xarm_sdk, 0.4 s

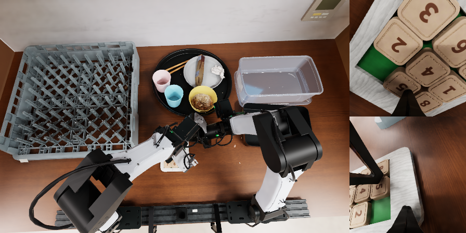R 272 -31 22, -10 87 -48, 88 -14 -45, 0. L 235 32 26, 16 0 -99, -65 76 -10, 0. Camera 68 25 794, 37 -1 -93, -5 -100 -1
right.set_servo_cartesian([272.2, -31.2, 22.3, -137.1, -49.1, 45.8])
right.set_gripper_position(0)
left.set_servo_cartesian([235.3, 32.3, 26.4, -174.0, 7.0, -138.8])
left.set_gripper_position(0)

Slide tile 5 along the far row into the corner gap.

right.set_servo_cartesian([272.7, -37.6, 9.0, -141.1, -46.0, 47.8])
left.set_servo_cartesian([214.5, 11.1, 8.3, -174.9, 4.4, -142.3])
